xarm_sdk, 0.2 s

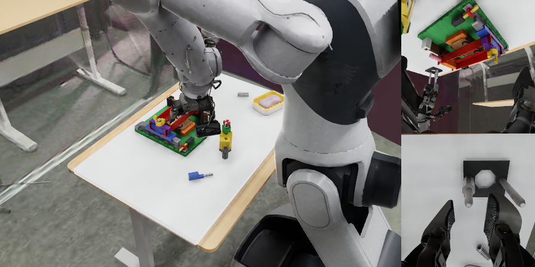R 550 -300 96, 26 0 -96, 1 -100 1, 36. L 307 124 202, 28 -23 -93, 63 78 -1, 108. Camera -219 846 883, 43 -64 -64, -83 -56 0
right.set_servo_cartesian([550.4, -299.9, 96.1, 179.7, -15.3, 0.4])
right.set_gripper_position(250)
left.set_servo_cartesian([307.5, 123.6, 202.5, -179.6, 21.3, 141.1])
left.set_gripper_position(762)

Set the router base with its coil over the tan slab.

right.set_servo_cartesian([552.4, -298.1, 89.5, 180.0, -15.4, 0.3])
left.set_servo_cartesian([307.2, 123.3, 202.5, -179.6, 21.3, 141.1])
left.set_gripper_position(771)
